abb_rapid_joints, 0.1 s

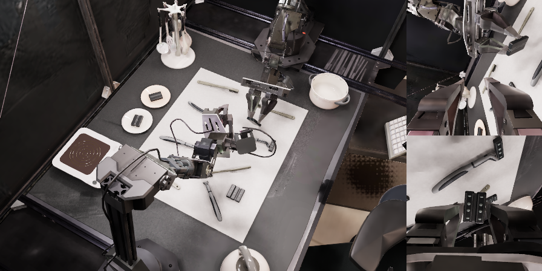R joints 9 -4 53 -14 -4 -136, -57 -78 84, -13 71 -70, -91 20 37, 27. L joints -6 10 48 -18 -49 77, 8 -12 149, 15 -97 -20, -37 14 -92, 28. Camera -244 589 989, 27 -49 -83, -88 -48 0
T_ROB_R: MoveAbsJ [9.0,-4.3,52.8,-13.6,-3.9,-135.8], vmax, fine, tool0;
T_ROB_R: g_MoveTo 26.9;
T_ROB_L: MoveAbsJ [-5.6,9.9,48.1,-18.2,-48.6,77.5], vmax, fine, tool0;
T_ROB_L: g_MoveTo 28.4;

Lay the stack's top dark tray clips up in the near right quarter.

T_ROB_R: MoveAbsJ [11.9,-5.2,48.8,-9.9,6.8,-141.0], vmax, fine, tool0;
T_ROB_R: g_MoveTo 0.0;
T_ROB_L: MoveAbsJ [-3.7,9.1,43.7,-17.4,-46.1,84.4], vmax, fine, tool0;
T_ROB_L: g_MoveTo 28.0;
